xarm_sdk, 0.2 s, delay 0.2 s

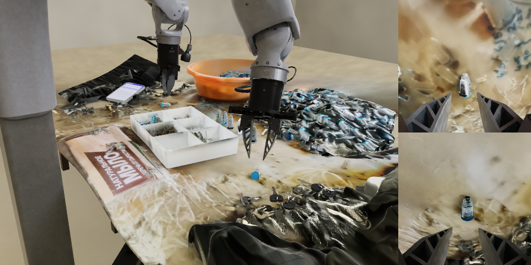R 382 -301 52, -33 -26 -91, 62 -78 0, 28. L 451 222 52, -9 1 -100, -14 -99 1, 28. Camera -125 -849 396, 51 77 -37, 83 -55 0
right.set_servo_cartesian([382.4, -300.8, 52.4, -179.8, 24.5, 38.8])
right.set_gripper_position(298)
left.set_servo_cartesian([450.6, 221.7, 52.2, 179.7, 5.2, -8.0])
left.set_gripper_position(298)

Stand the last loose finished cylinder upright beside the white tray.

right.set_servo_cartesian([384.1, -302.8, 47.3, -180.2, 24.7, 39.0])
right.set_gripper_position(300)
left.set_servo_cartesian([452.1, 222.3, 46.5, 180.2, 4.9, -7.0])
left.set_gripper_position(304)
